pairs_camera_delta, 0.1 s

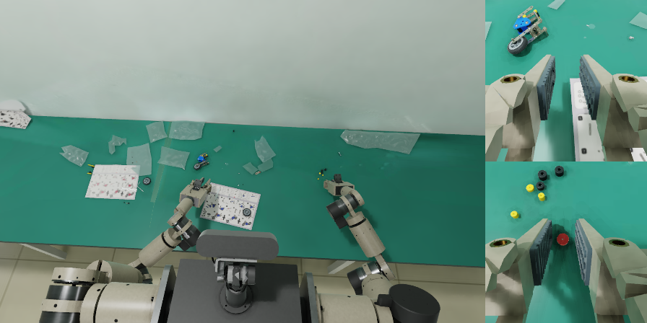R 394 93 1377, -2 -11 99, 100 -2 2, 19. L -160 85 1309, 21 -34 92, 96 24 -13, 20. Camera 1274, 0 -48 -88

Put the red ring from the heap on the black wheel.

R: position x=+0 y=+1 z=+3 rotation rx=+0.0 ry=+0.1 rz=-0.1 grip=+1 | L: position x=+0 y=+0 z=+0 rotation rx=+0.0 ry=+0.0 rz=-0.1 grip=+1
